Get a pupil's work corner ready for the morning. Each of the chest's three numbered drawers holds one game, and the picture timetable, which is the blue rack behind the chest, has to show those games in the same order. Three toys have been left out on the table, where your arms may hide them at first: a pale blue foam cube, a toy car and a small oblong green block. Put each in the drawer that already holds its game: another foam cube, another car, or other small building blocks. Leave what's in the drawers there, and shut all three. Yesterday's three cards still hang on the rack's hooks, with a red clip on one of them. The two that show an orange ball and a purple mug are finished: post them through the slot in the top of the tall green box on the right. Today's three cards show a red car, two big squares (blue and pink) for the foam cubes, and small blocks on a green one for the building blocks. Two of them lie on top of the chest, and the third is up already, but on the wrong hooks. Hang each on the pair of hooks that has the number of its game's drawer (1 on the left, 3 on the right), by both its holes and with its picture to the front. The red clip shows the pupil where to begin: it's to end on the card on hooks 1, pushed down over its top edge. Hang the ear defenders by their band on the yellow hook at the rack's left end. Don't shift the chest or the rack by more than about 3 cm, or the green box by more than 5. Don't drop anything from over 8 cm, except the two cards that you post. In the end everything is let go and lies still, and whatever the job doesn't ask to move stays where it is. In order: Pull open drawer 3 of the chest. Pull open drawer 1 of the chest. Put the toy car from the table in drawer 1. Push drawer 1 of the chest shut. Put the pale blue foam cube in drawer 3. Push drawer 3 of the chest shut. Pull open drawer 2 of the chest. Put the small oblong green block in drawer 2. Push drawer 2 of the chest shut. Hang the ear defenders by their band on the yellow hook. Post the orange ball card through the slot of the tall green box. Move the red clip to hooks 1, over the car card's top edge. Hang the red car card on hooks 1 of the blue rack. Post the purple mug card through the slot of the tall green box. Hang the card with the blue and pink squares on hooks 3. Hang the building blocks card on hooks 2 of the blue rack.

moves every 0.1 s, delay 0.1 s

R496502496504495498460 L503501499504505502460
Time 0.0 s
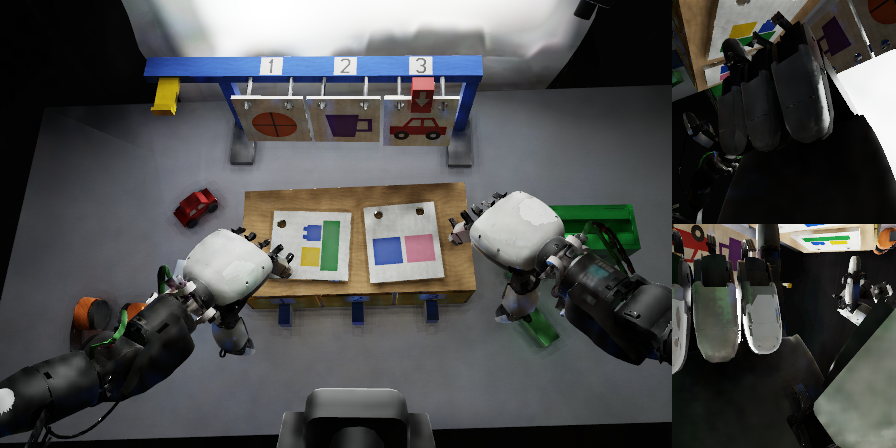C569 R542683299443579476545505411096 L465685289562573471542500591094

R494504493508490496460 L506503498508510505460
R491506490510487495460 L508504498511512506460
R491506489511486495472 L509505497512513506474
R490506488511485495484 L509505496513514505486
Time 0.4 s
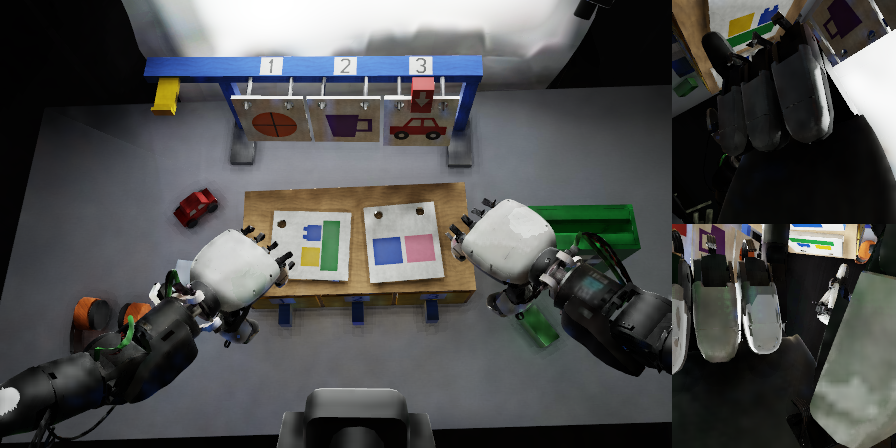C569 R540684297452585480558513420046 L466686290551582475555491583045

R490506488511485495494 L508504495513514504500
R489506487511485496500 L506505494513513505500
R489505487511485497500 L504505495513513505500
R490506487511485497500 L504505493512514504500
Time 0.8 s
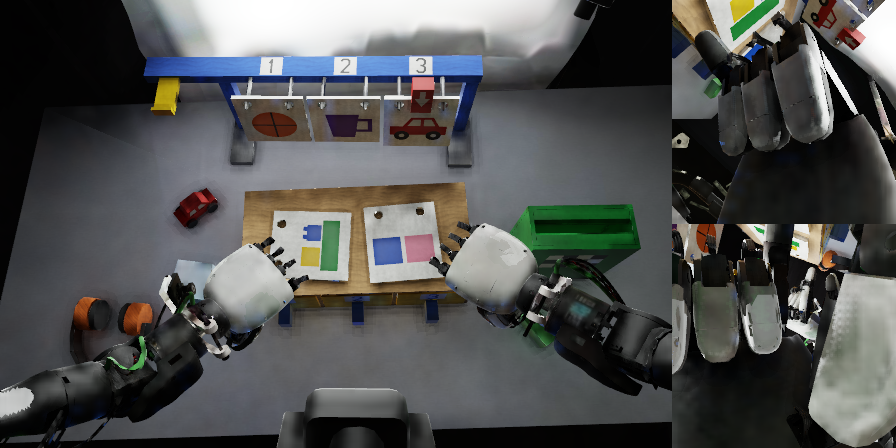C569 R536685292462591485575521437041 L468687289540590483571481567042

R491507487511485496500 L503505494512514504500
R492509488511485496500 L501506494512513505500
R492510490512485496500 L501507494513513505500
R492512492512486496500 L502509493512514504500
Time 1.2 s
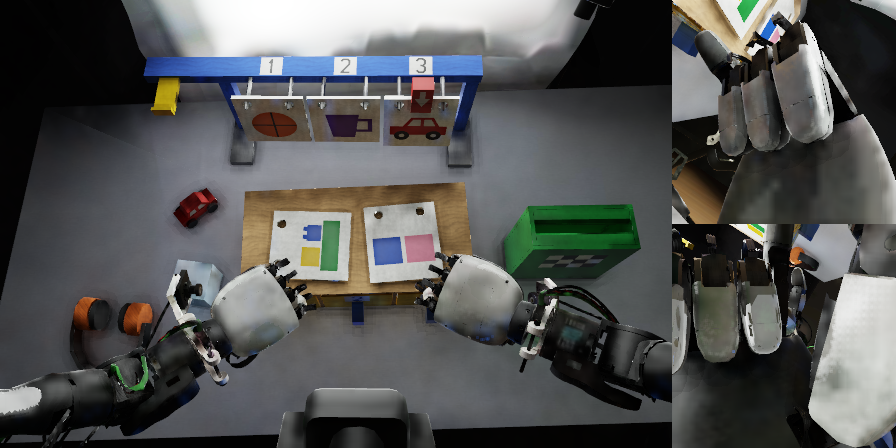C569 R532688288470595495587525458041 L468689288530595494585476548042

R493513493511486496500 L502510493511514504500
R494515494511486496500 L501512495512514504500
R494515495512486495500 L501513495512514504500
R494518496512486495500 L501516495511514504500
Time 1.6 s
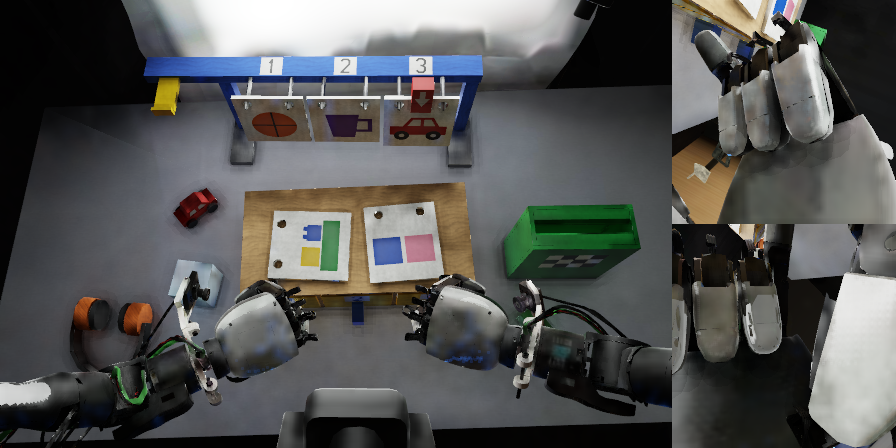C569 R529692285476597506595525481041 L468692286523597506594476524042

R493519496512486496500 L502518496511514504500
R495523501509489497500 L502521499510512503500
R497523504507493498500 L502522501508510502500
R499517505505496498500 L502516501504506501500
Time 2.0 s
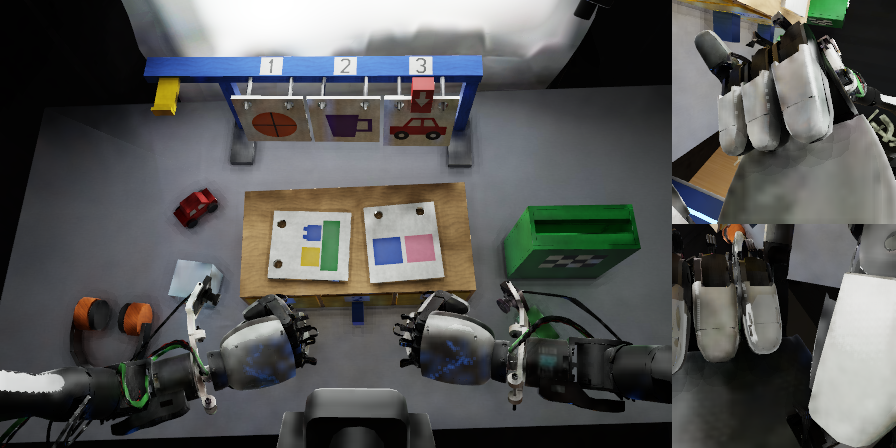C569 R526698285478596515597522498041 L468698286520597516598479506042

R500514505 L502513503
R501512506 L503510505
R502511507 L503509506
R501507504 L503505503
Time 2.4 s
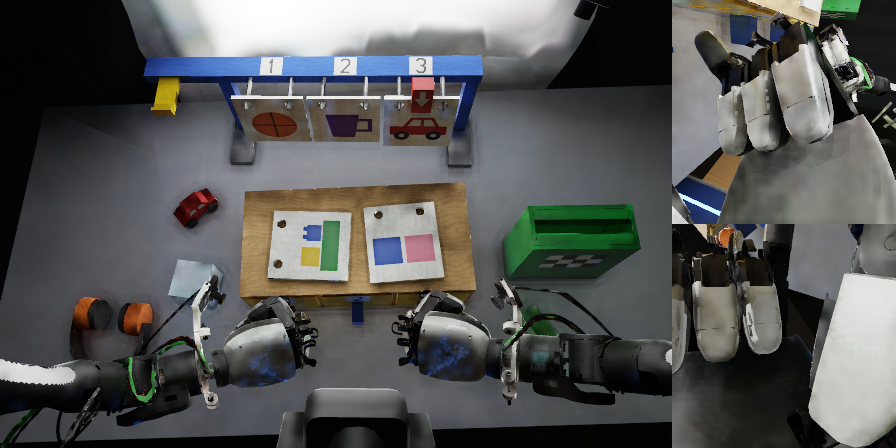C569 R526703287479596517598521500041 L468704288519597518598480502042

R501507503 L503505501
R501508503 L502505502
R501508504 L502506502
R501508505 L502506503
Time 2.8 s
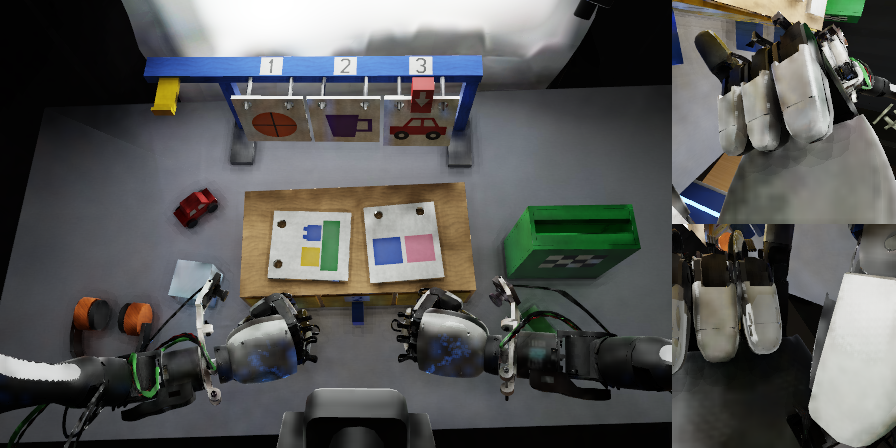C569 R526705288479596517598521500041 L468705289519597518598480502042

R501508504 L503506502
R502505503500500500460 L503503501501500499460
R501503501500499500460 L503501499501500499460
R501502501501499499477 L502500498500500499476
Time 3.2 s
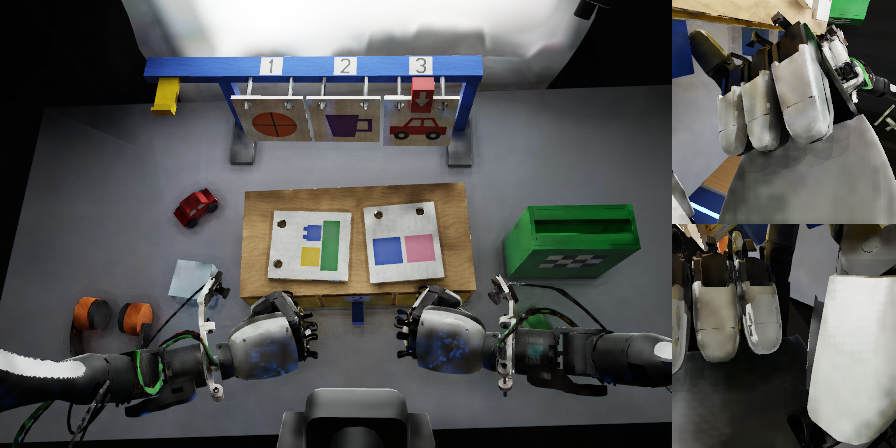C569 R526707289479596516598521500017 L469707290519596518598480502017

R501501501501499499486 L502500499500500499487
R501501500501500500486 L502500499500500499487
R501501500501500500486 L502500499500500499487
L502500499
L502500499
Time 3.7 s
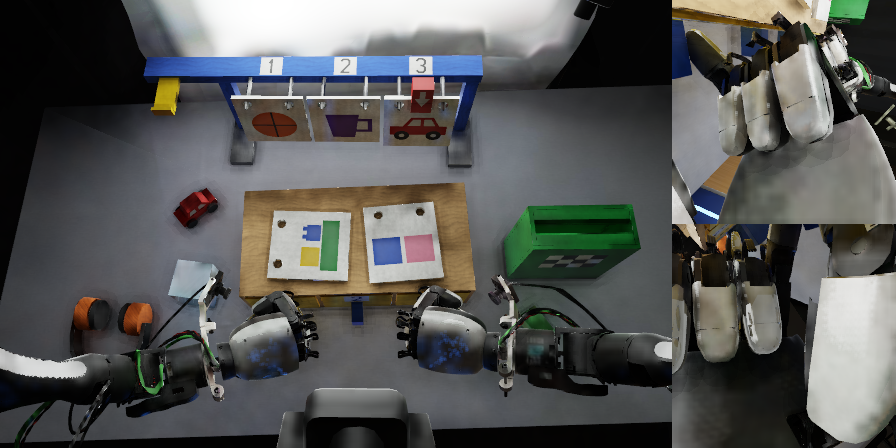C569 R526706289479596517598521500018 L469707290519596518598480502017

L502500499
hold
hold
R500500491 L501500488
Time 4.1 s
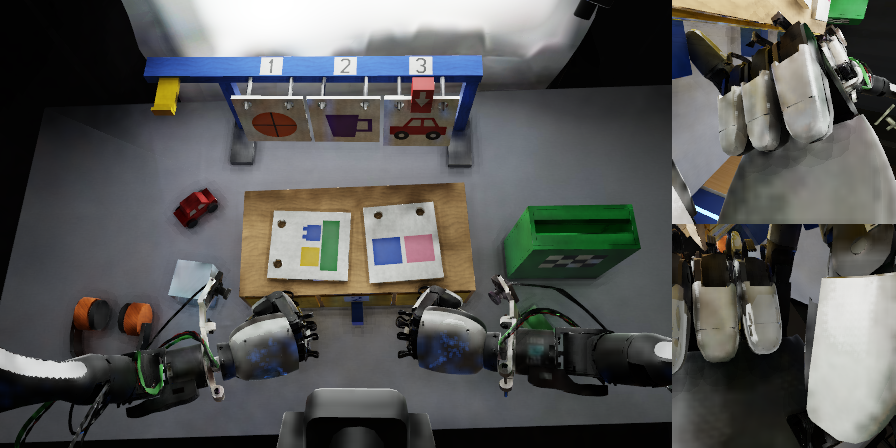C569 R526706289479596517598522500018 L469707290519596519598480502017

R501500481 L500500477
R501501470 L501500467
R500501464 L501501464
R500501461497499500490 L502501463
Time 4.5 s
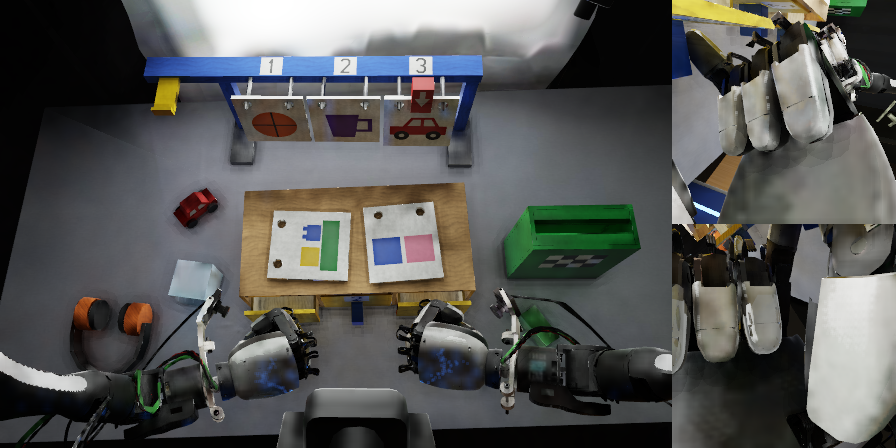C569 R526707283479596520598522501018 L469707282520596520598480502017

R500501461497499500490 L502501463
R500501461497500500490 L502501463
R500501463497500499490 L502501463497501500490
R500501475497500499490 L502501475497501500490
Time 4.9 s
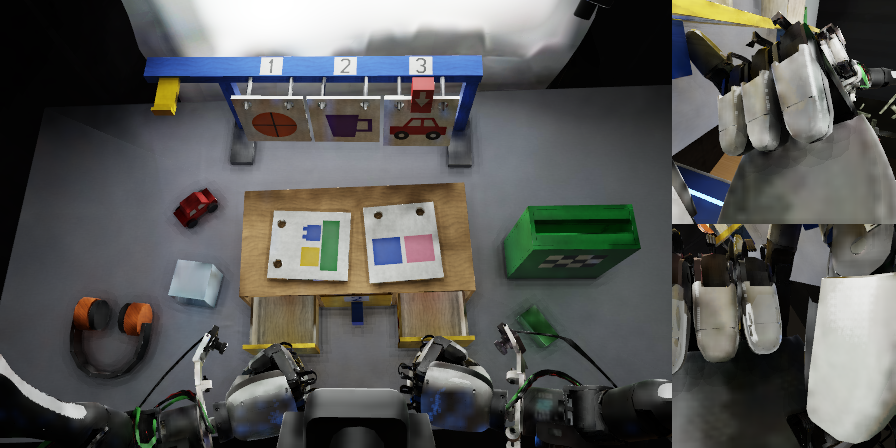C569 R526707271479596520598522501018 L469707270520596520598479502017

R500501478497500500490 L502500478
R501501479 L501501478
R501501478497500500490 L502501477
R500501483497500500490 L502501483
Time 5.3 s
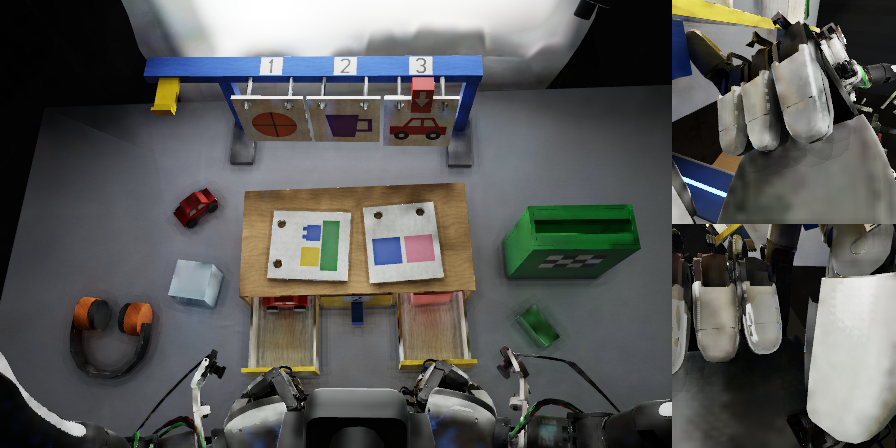C569 R527707262479596520598521502018 L469707262520596520598480502017

R500501486 L502501485
R501501487 L502501486
R501501487 L502501486
R500501488 L502501487
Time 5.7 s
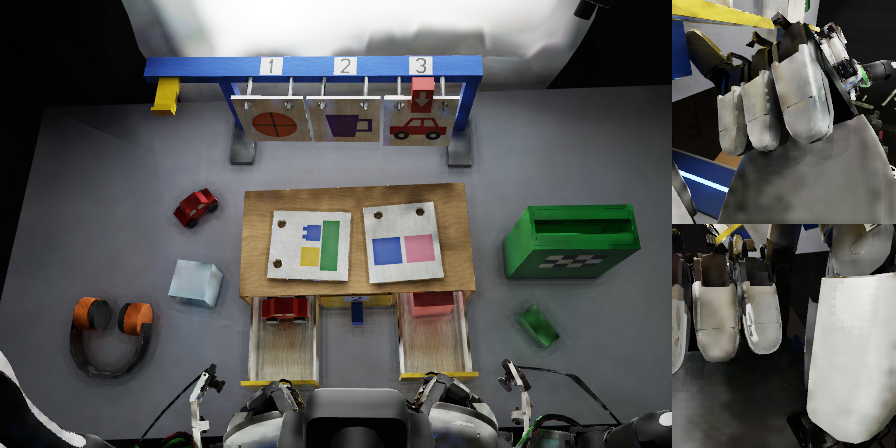C569 R527707259479596520598522502018 L469707258520596520598479502017

R500501488 L502501488
R501501488 L502501488
R501501490 L502501489
R500501493498501499525 L502501492498501500526
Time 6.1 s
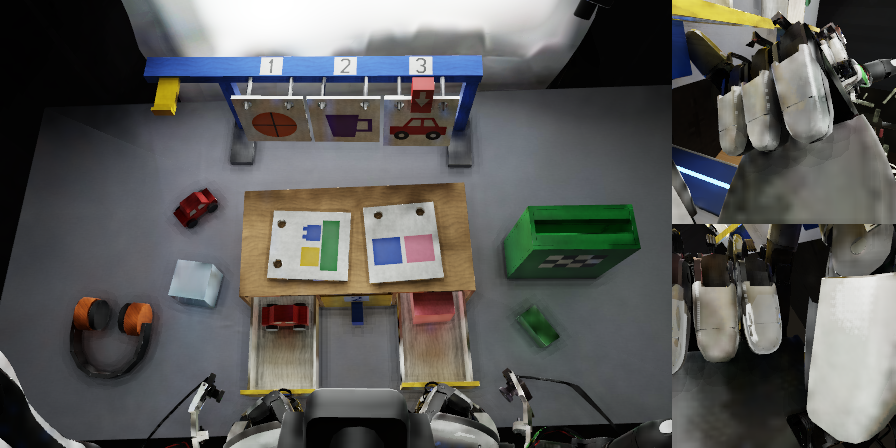C569 R527707256478596519598522502018 L469707255520596520598479502017

R500501496498501499525 L502501495498501500526
R500501496497500499518 L502501496499501500519
R500499497498500500512 L499500499500501501512
R500499498499500500508 L499500499500500501508
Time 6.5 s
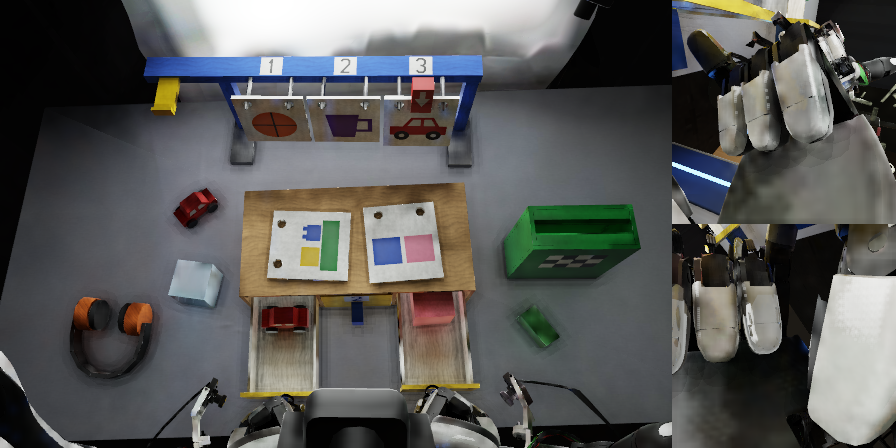C569 R527707255480596517598521501031 L470707254521596518598479502032

R499499499500500500506 L499500500500500501506
R499499499500500500505 L499500500500500500505
R500499499500500500505
hold
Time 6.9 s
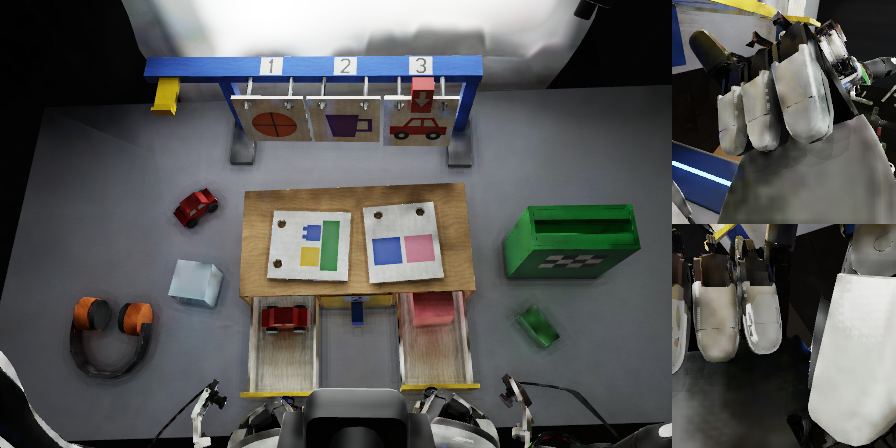C569 R526707254479596517598521501033 L470707253520596517598479502034

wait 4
R500491497 L500490497
R501481494 L499481493
R502473492499501501540 L498472492499498499532
R503470492499502501540 L497470493497495498532
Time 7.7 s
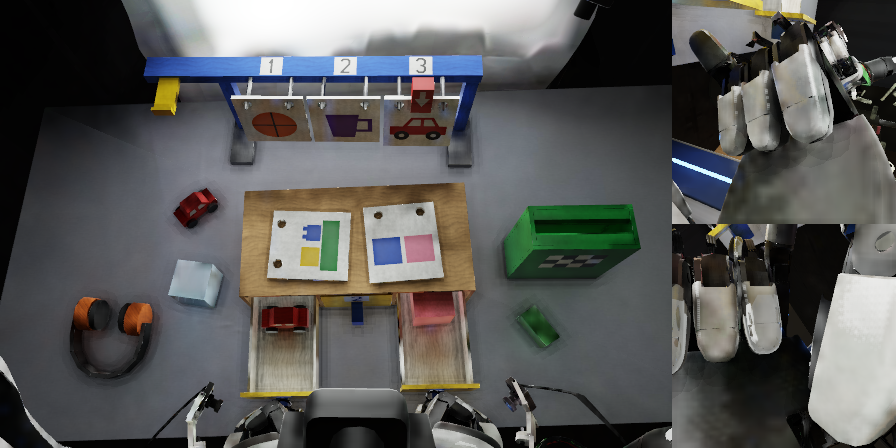C569 R527701252480596517598521500043 L469702251520596517598479503041

R510472500497508501540 L493472501495489496525
R517474508494513501528 L489476507493485494514
R523479516494516500518 L486480513493482494509
R525483520495516500511 L487483515494482495506
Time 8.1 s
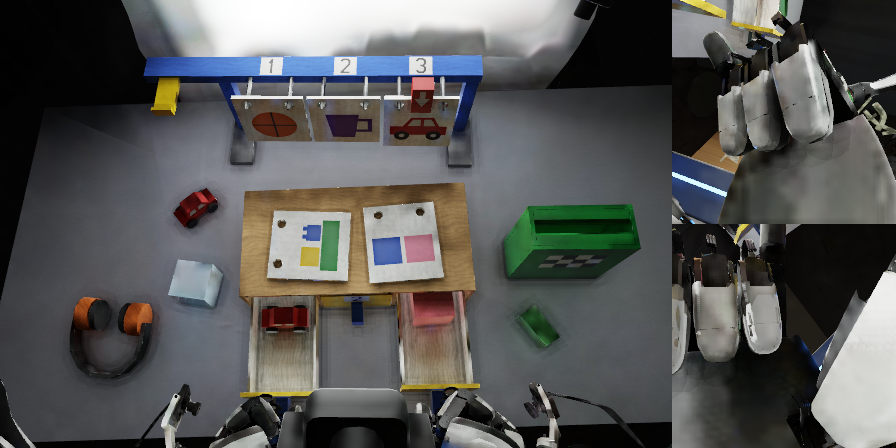C569 R533692254481597513596521483077 L465693253524596513594474523061

R526490522495516499507 L489484519495482494505
R526494524496516498505 L490484521496483493505
R526499525496515498500 L490486524497482494500
R525503525497515498500 L490487525497482495500
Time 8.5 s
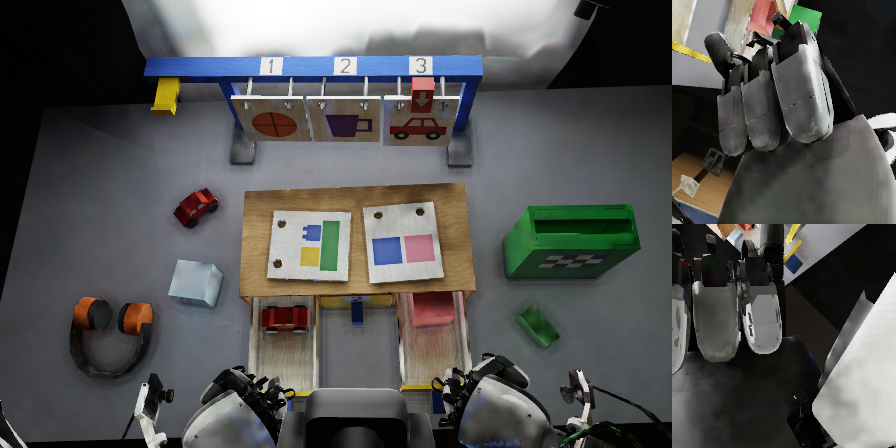C569 R543690262484598508590518459080 L460688261528595512582470548063

R526507524497515497500 L491490528497482495500
R526510524496514497500 L492491531497482495500
R526511523495514497500 L491494533497482496500
R527511523496515496500 L492497534498483496500
